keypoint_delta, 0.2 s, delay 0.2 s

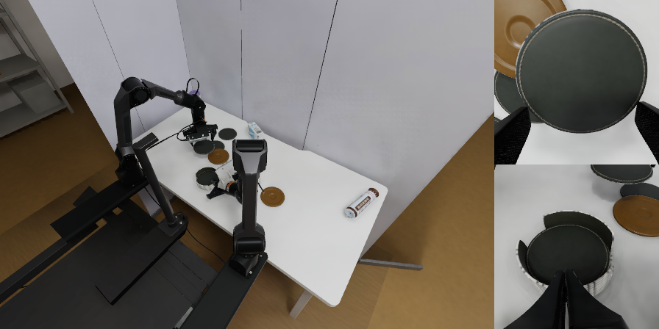R -140 842 657, -62 49 61, 70 0 71, 0. L -221 817 896, -3 100 4, -94 -1 -35, 94. Camera 890, 0 74 67, 100 0 0

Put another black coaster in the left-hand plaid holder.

R500500500 L518493424510500533491497499
